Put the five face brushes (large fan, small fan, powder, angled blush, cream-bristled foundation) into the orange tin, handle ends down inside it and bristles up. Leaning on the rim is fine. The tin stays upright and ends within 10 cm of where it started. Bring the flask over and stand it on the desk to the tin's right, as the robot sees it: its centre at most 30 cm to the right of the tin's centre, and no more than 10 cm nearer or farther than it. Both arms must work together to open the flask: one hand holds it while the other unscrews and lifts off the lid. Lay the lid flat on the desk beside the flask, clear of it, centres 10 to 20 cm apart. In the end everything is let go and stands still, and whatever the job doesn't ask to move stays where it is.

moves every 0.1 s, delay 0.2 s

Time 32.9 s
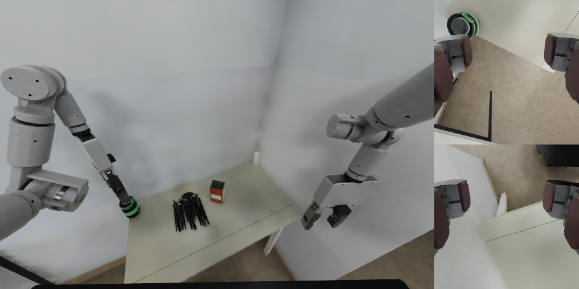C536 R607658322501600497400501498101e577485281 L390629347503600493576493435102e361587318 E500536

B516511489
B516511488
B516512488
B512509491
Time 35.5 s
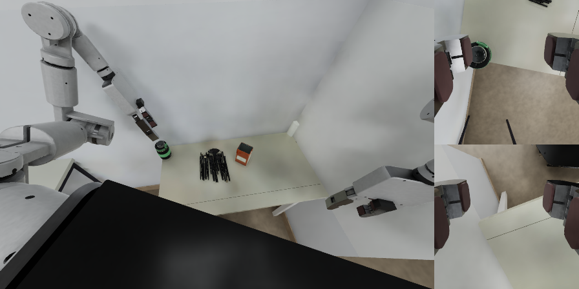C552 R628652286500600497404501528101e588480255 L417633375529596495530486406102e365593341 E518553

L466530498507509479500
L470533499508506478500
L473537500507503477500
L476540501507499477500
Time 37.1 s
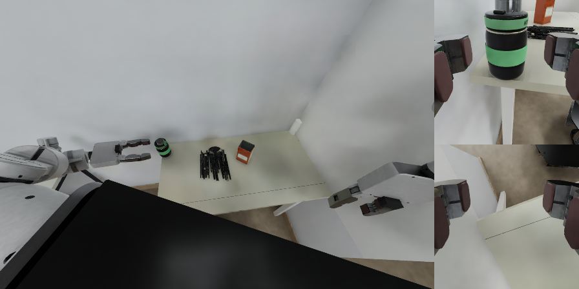C553 R627648286499600497404500527101e586479251 L390679379593520531532501405102e343611309 E518553

R500493499 L499506499
R500492499e499494497 L499503500e499496497
R500490498e500491500 Le499492497
R499492499e499491503 L499505497e503495497
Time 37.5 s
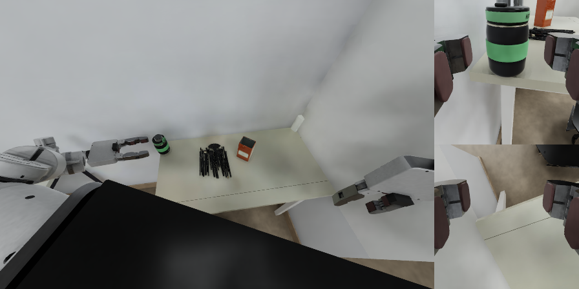C552 R630640282500600497404500527101e586476244 L392672377594515531531501405102e343608306 E518553

R500494499e499490505 Le506496497
R500496500e500490506 Le505495497
R500497500e501491507 Le504494497
Re501491508 Le505495497
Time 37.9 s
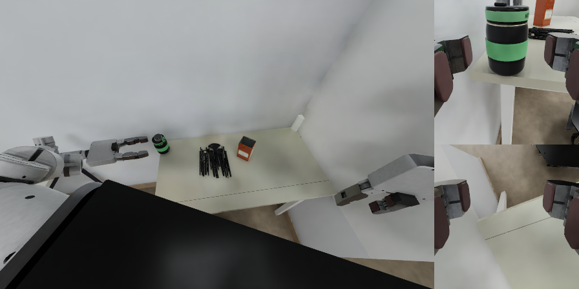C552 R630637282499600497404500527101e586475242 L391672376594516531531501405102e342606306 E518553

Re501491509 Le505495496
Re501492509 Le505495496
Re501492509 Le506496497
Re501492509 Le506496497
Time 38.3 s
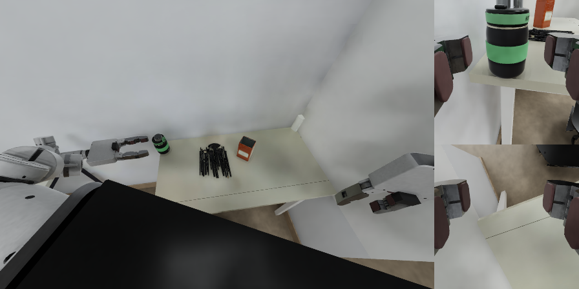C552 R630637282500600497404500527101e586475241 L392671377594515531531500405102e342606306 E518553

Re501492509 Le506496497
Re501492509 Le505496497
Re501492510 Le505495497
Re501492509 Le506496497
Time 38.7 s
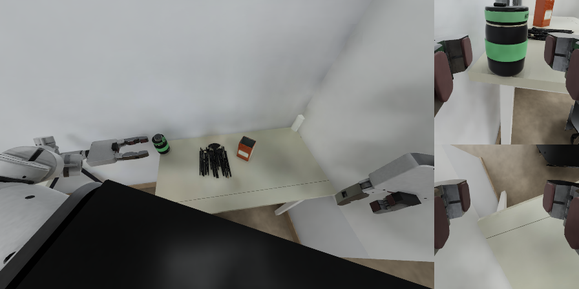C552 R630637282500600497404500527101e586475241 L392672376594516530531500405102e342606306 E518553

Re501492509 Le506496496
Re501492509 Le506496496
Re501492509 Le506495497
Re501492510 Le506495497
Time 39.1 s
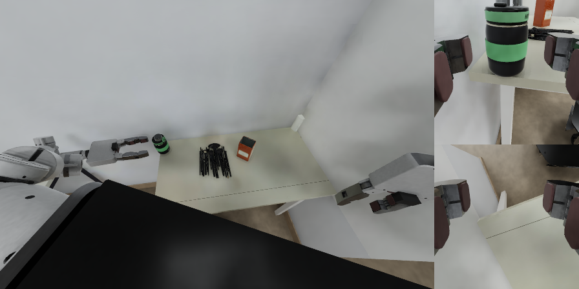C552 R630636282500600497404500527101e586475241 L392672376594516531531500405102e342606306 E518553

Re501492510 Le506496496
Re501492509 Le506496496
L504503501
L508505503
L517509506
L525512509
L528510510e514508499
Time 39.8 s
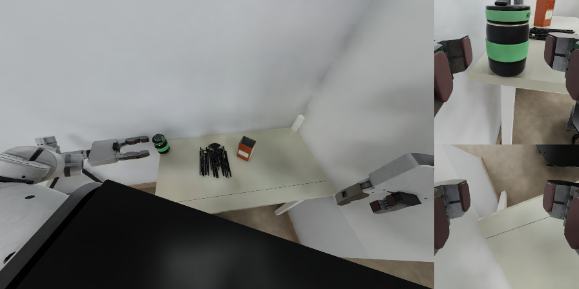C552 R630636282500600497404500527101e586474242 L394673377594516531531500405102e343607307 E518553

Re505487512 L529505511e515509487
L531502517e512515481
L529503512e503528465
R500502501e500503499 L526510497e503535459
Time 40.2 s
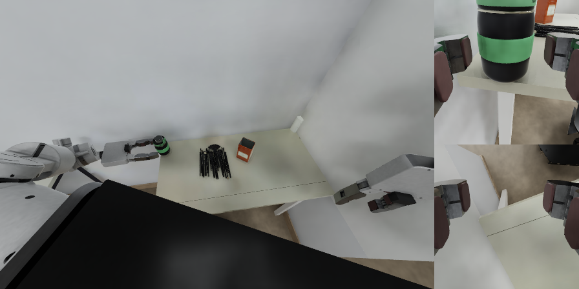C553 R632643284500600497404501528101e587480245 L407685384594516530531500405102e353616312 E518553

R500506500e500506500 L519508494
R500507501 L506504499500501500492
R500504500 L502501500500500500492
R500502500 L500500501500500500484e500505495
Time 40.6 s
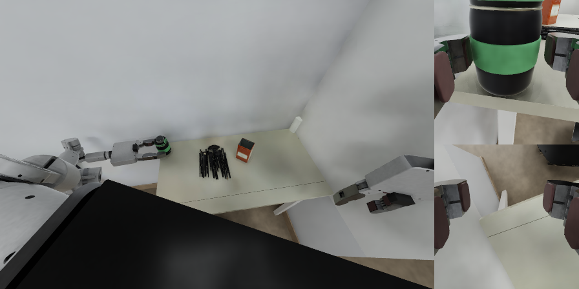C553 R628643285500600497404501527101e585479246 L410687384594516531531500405099e351625300 E518553

L500501499500500500484
L500501500500500500484
L500501500500500500484
L500501500500500500492
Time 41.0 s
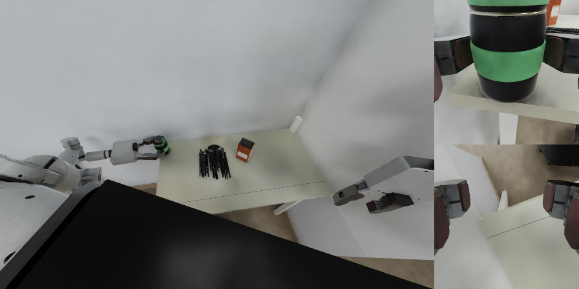C553 R632645284500600497404501528101e588480245 L415687386594516530530500405074e355627301 E518553

L500500500500500500492
L500500500500500500492
hold
hold
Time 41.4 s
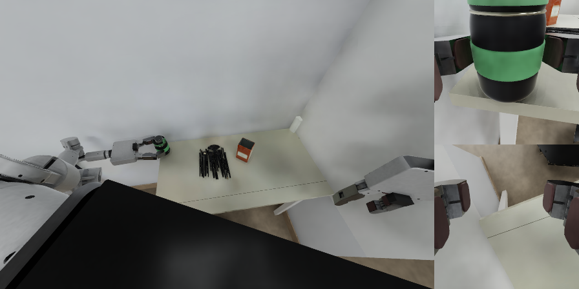C553 R632645284500600497404501528101e587480245 L415687386594516530530500405075e355627300 E518553

hold
L500496500
L500492500
Re487507507 L501483499
Re482509509 L502475498
R503501499 L513475492
L523478486501502500490
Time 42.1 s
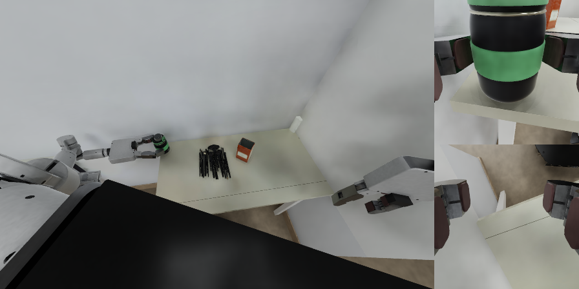C553 R630645283499600497404500528101e585481246 L415682386594516530530499405075e355630295 E518553

L538489476501503500490
Re486508507 L549497471501503499490
Re486508507 L554502467500504499490
R502500501 L555503468500504499490
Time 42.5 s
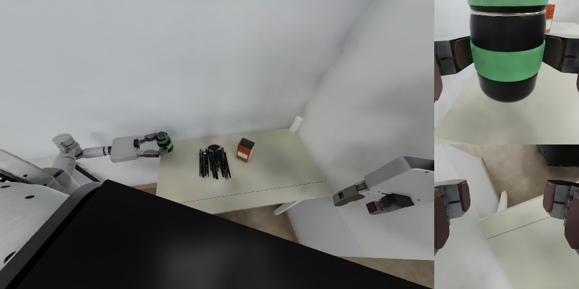C553 R631645283499600497404500528101e584482247 L427674380595515528528500404075e360637281 E518553

L554502469501504499490e536519473
L554502468500503499490e538517474
L555501470500503498490
L555501469501504498490
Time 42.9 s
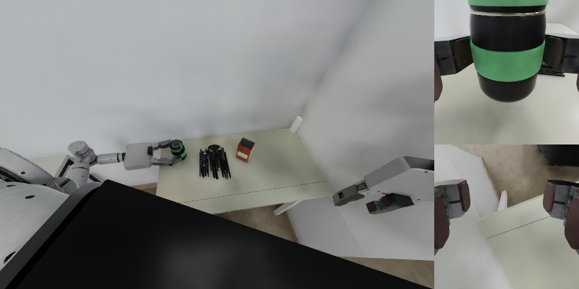C553 R631645283500600497404501528101e581483248 L450675366596515522522500403075e373645269 E518553

L554501469501504499490
L555501468500503499490
L555501469500503499490e540505477
L555501469500503498490e541504479
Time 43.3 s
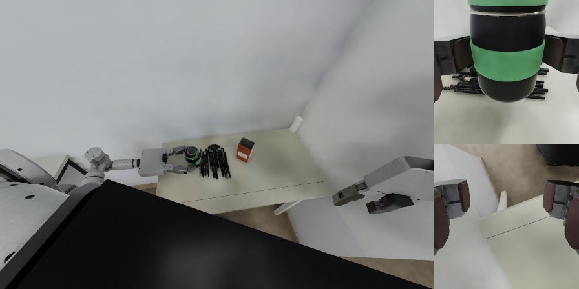C553 R631645283500600497404500528101e581484249 L472676354598513517517500402075e387649259 E518553

R498500503 L555500469500503498490
R497499508 L554500468500504498490
R494497517 L555500469501504499490
R490496525 L555501470501503499490
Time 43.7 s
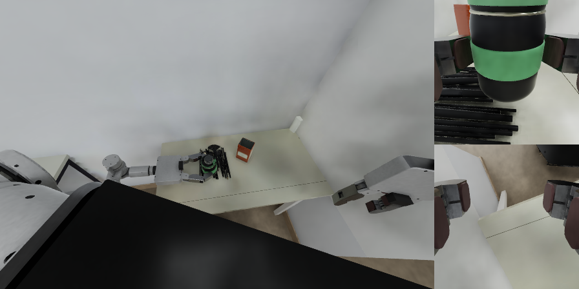C553 R631644284500600497404501528101e580484249 L495677341599512512513499401075e402650249 E518553

R487495534 L557499475500500498490e520494473
R485494540 L559500479499497499490e534489471
R484495542500501500500 L560500485500492500490
R483496543500502500500 L563496498500487500490e518463459
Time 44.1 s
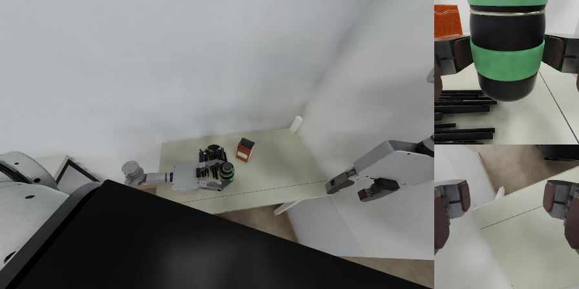C553 R627642296500600497404501528101e578487253 L519679330599511511511500401075e413647239 E518553

R483496542500504500500 L562495503499484501490e489472460
R483498542500505500500 L561498504499483501490
R483501542500506500500 L560500509499486501490
R483503542500508499500 L559500516499488501490e502504505
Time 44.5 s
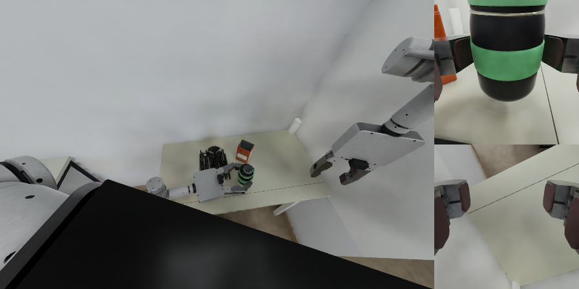C553 R617641316500600497406501533101e574491263 L541679333594512532532501405075e419638226 E518553

R483506542500510499500 L557500522500491500490e505512524
R483507542500510500500e505522521 L556502525500494501490
R484509542501511500500e507524521 L553504531500496501490
R484510542501513500500 L553501532501497501490
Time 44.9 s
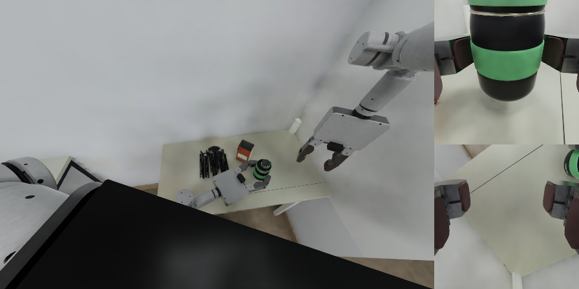C553 R609643334500600498411501545101e573500272 L565681342587514548549499413074e422639228 E518553

R483512541500514500500 L545502532
R484514540500515500500 L542500526502499502490
R486513534500513500500e505521523 L536504524e519481558
R489509528500511500500e504521518 L533502523e519482556
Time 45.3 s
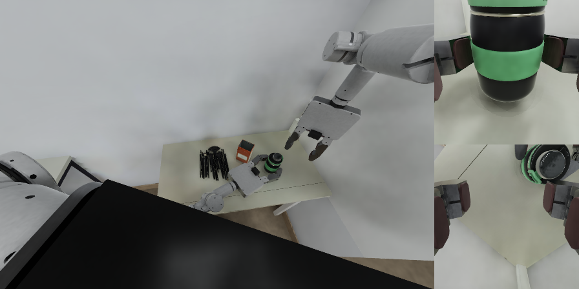C553 R601647352499600499422500563101e576511281 L584685355585515551552499415074e430642249 E518553

R493506518500507500500 L527502521
R496505511500504499500 L524505518
R498502505 L515507510
R499501501 L506506504
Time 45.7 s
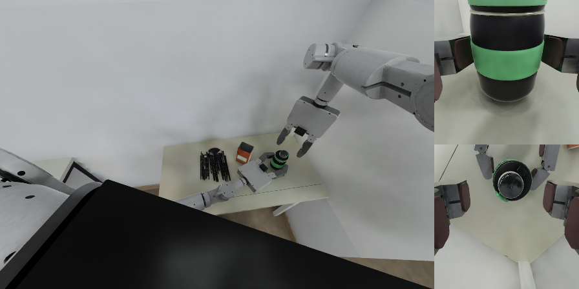C553 R599658361500600499432500573101e580527286 L599695362583516553554499416075e439645268 E518553

L501504501
Le497499509
Le497500507
hold
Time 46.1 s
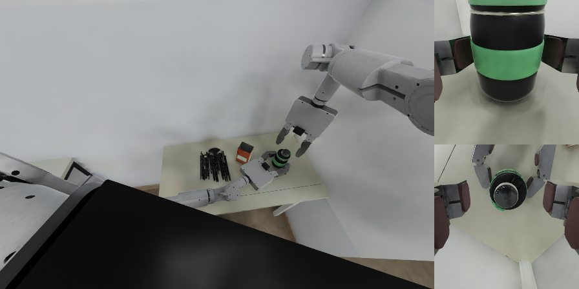C553 R599658362500600499433501574101e580528286 L602695365583515553554501416074e441643278 E518553

hold
hold
R501504502
R501509503
R503520504
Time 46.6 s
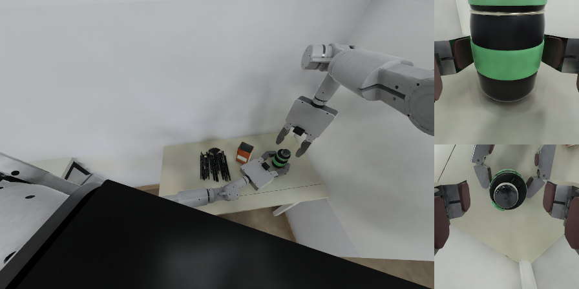C553 R599658362500600499433501574101e580529287 L602695365584515553553501415074e440643280 E518553

R504528506
R503532503
R502531502
R501530500
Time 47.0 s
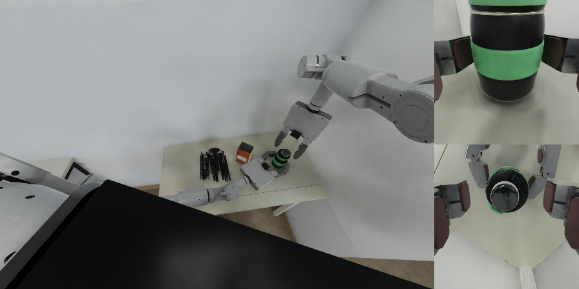C553 R599667363500600499433501574101e582535289 L602695365584515553553501415074e440643280 E518553

R500529499
R499521499
R500514499
R501507500500500500492
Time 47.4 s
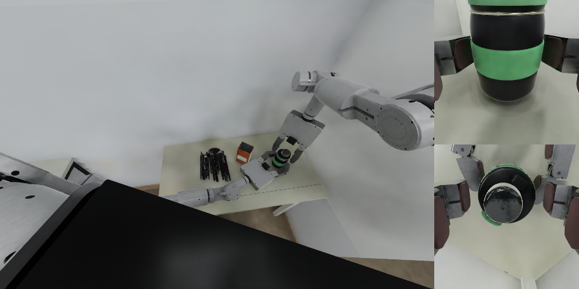C553 R600679364500600498433501574101e583542291 L602695365584515553553501415074e440643280 E518553

R500502499500500501492
R500499500500500501484
R500499500500500500484e496501499
R500500500500500500484e495501499
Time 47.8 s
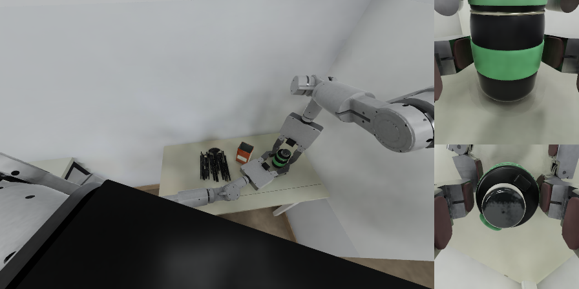C553 R600682364500600499433501574087e583544291 L602695365584515553553500415074e440643280 E518553

R501499501500499499484
R500500500500500500484
R500499501501500500484
R500499500500500500492
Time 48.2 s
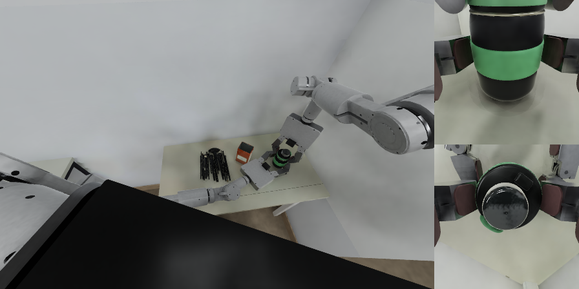C553 R601683363500600498433501574058e583545291 L602695364584515553553500415074e440643280 E518553

R500499500500500500492
R500500501500500500492
hold
hold
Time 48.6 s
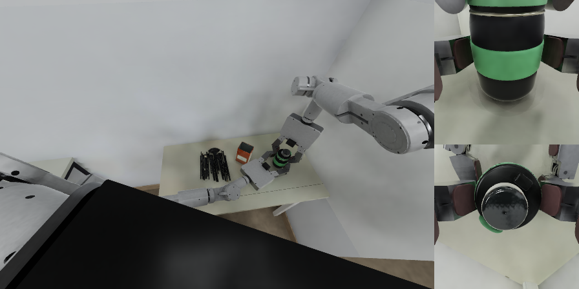C553 R600683364500600499433501574057e583545291 L602694364584514553553500415074e440643280 E518553

hold
hold
R500500500500491500490
R500500500500483500490
R500500500500473500490
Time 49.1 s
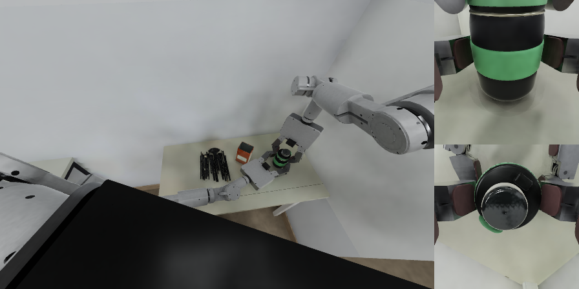C553 R600683364500600499431501572057e583545291 L602694364584514553553500415074e440643280 E518553

R500500500500464500490
R500500499500462500490
R500499500500462500490
R500499500500463500490
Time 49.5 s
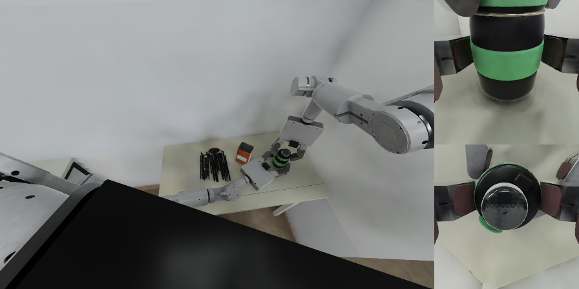C553 R601683363500600499406501535057e583544291 L602695364584515553553501415074e440643280 E518553

R499500500500463500490
R499500499500462500490
R499500500500462500490
R500499500500463500490
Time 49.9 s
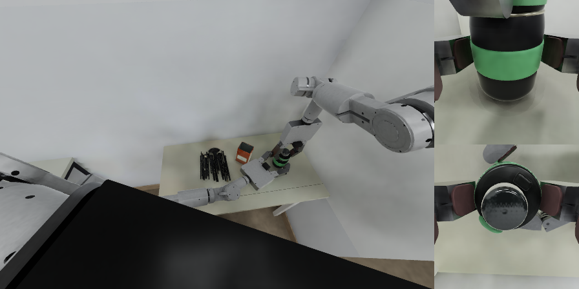C553 R601683363501600499403500477057e583543291 L602695364584515553553501415074e440643280 E518553

R499499500500463501490
R499499500500462500490
R499499499500463500490e497502500
R499499499499463500490e497503500
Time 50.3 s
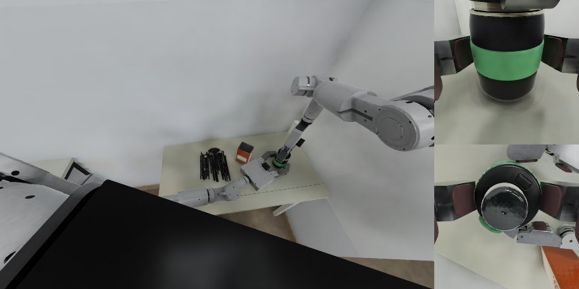C553 R601682364501600500432500427056e583542291 L602695364584515553553500415074e440643280 E518553

R500499501500462500490
R499500500500471500490
R499499499500480500490
R499496499500489500490
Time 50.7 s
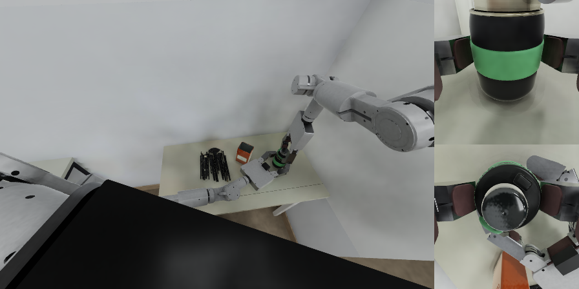C553 R602681364501600500481500402056e583542291 L602695364584515553553500415074e440643280 E518553

R499492500
R500490500
R500489500
R500493500
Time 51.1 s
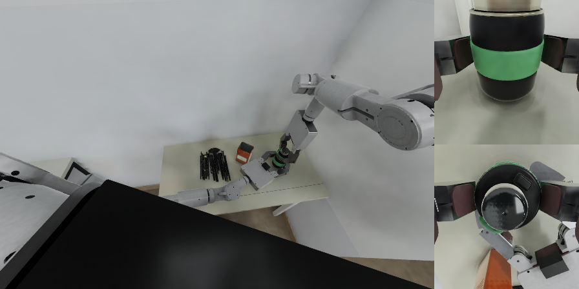C553 R601679364501600500495500400056e582541290 L602695364584515553553501415074e440643280 E518553

R499497500
hold
hold
hold
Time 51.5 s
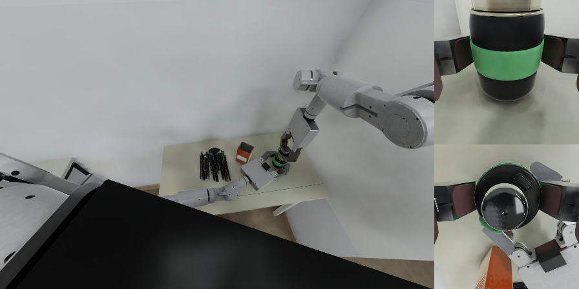C553 R601677365501600501495501400056e582539290 L602695364584515553553501415074e440643280 E518553

hold
R500496500
R500491500
R503483499500501500490
R506477498 Le496499510
R520483495500505500490 L500499500500500500514e496499512
R533491491500509500490 L499500501500500500512
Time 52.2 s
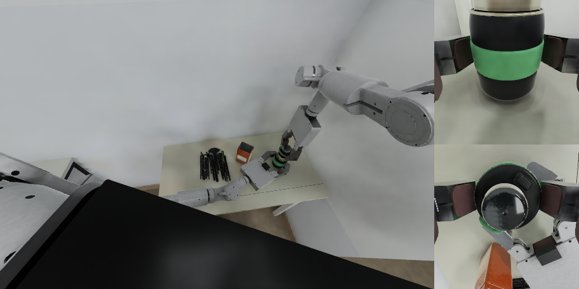C553 R602672364501600500495500400056e583537290 L602695364584515553553501415074e440643280 E518553

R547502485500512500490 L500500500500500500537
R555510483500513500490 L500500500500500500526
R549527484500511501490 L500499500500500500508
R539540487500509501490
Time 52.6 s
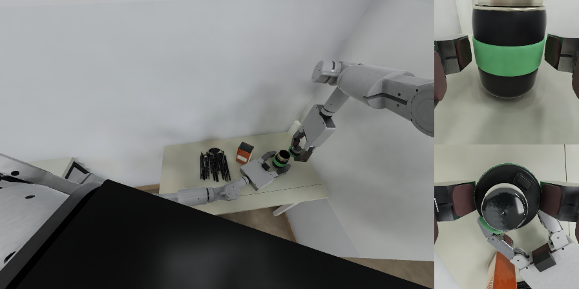C553 R616670360500600500482500402056e588533289 L602696364584515553553500415098e439643283 E518553

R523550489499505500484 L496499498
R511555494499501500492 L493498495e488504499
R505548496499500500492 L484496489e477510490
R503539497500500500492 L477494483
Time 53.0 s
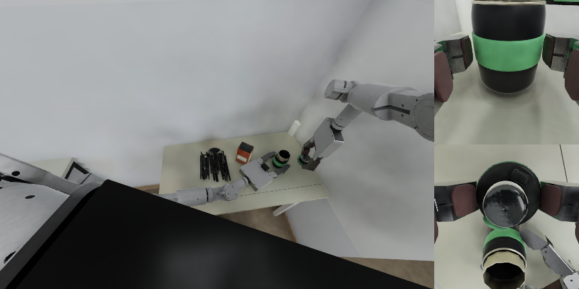C553 R631687355500600500471500404053e596539292 L601697363584516552553501415101e437644281 E518553

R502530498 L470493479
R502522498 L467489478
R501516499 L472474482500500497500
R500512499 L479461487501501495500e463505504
